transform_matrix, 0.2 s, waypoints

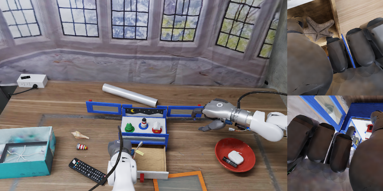R 606 -216 152, 23 34 -91, -80 -47 -37, 34, tips -50 -139 237, -46 -183 236, -17 -140 136, 2 -141 135, 18 -144 125. L 496 69 44, 1 0 -100, 88 48 1, 51, tips -65 135 229, -65 199 229, -28 144 137, -6 148 132, 11 151 128. Camera -40 31 918, 72 -2 -69, 0 -100 3
right matrix: 0.552 -0.802 0.227 0.606 -0.817 -0.468 0.336 -0.216 -0.163 -0.371 -0.914 0.152; gripper: 0.034; thumb: -0.050 -0.139 0.237; index: -0.046 -0.183 0.236; middle: -0.017 -0.140 0.136; ring: 0.002 -0.141 0.135; little: 0.018 -0.144 0.125
left matrix: -0.476 0.879 0.013 0.496 0.879 0.476 0.005 0.069 -0.002 0.013 -1.000 0.044; gripper: 0.051; thumb: -0.065 0.135 0.229; index: -0.065 0.199 0.229; middle: -0.028 0.144 0.137; ring: -0.006 0.148 0.132; little: 0.011 0.151 0.128

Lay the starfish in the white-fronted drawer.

right matrix: 0.553 -0.802 0.226 0.606 -0.817 -0.468 0.337 -0.216 -0.164 -0.371 -0.914 0.151; gripper: 0.036; thumb: -0.049 -0.139 0.236; index: -0.045 -0.182 0.236
left matrix: -0.478 0.878 0.009 0.496 0.878 0.478 0.002 0.068 -0.003 0.009 -1.000 0.036; gripper: 0.044; little: 0.011 0.152 0.128
